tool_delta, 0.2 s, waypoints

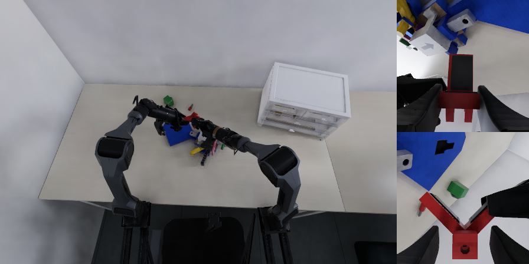R -16 846 488, -65 43 63, -60 -80 -8, 47. L -74 844 498, 69 71 14, -42 24 88, 32. Camera 992, -1 89 46, 100 1 0

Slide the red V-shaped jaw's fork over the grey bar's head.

R500498500501500500463 L500500500500500500487
